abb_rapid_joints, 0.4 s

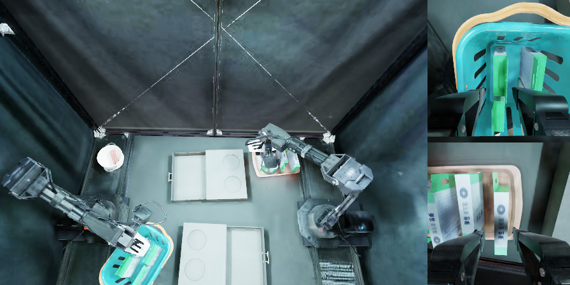R joints -48 11 12 -3 69 -143, 291 -226 100, -1 -9 -100, -12 99 -8, 34. L joints -28 -25 40 0 75 -91, -111 285 162, 0 0 -100, -46 -89 0, 32. Camera -176 11 1138, 45 -1 -90, 2 -100 1
T_ROB_R: MoveAbsJ [-48.4,11.0,12.5,-2.9,69.2,-143.3], vmax, fine, tool0;
T_ROB_R: g_MoveTo 34.1;
T_ROB_L: MoveAbsJ [-28.1,-25.4,40.0,-0.2,74.7,-91.4], vmax, fine, tool0;
T_ROB_L: g_MoveTo 32.0;

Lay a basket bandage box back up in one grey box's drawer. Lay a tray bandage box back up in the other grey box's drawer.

T_ROB_R: MoveAbsJ [-48.5,12.0,13.3,-3.0,67.3,-143.5], vmax, fine, tool0;
T_ROB_R: g_MoveTo 33.2;
T_ROB_L: MoveAbsJ [-28.7,-24.4,42.4,-0.2,71.2,-92.1], vmax, fine, tool0;
T_ROB_L: g_MoveTo 31.4;
